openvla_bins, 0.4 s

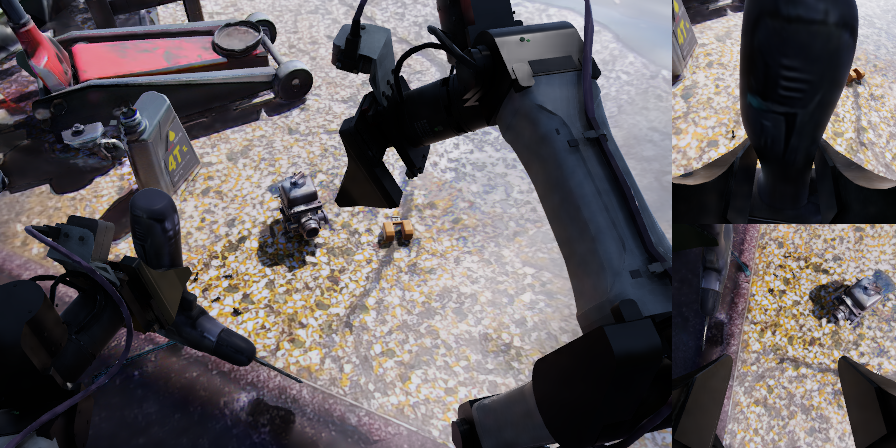R 22 -63 612, -80 19 57, 29 -71 65, 87. L -212 56 669, 38 -65 66, 91 15 -38, 44. Camera 750, 0 -63 -77

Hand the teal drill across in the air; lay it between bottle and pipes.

139 124 132 126 150 141 255 92 127 140 122 95 79 0
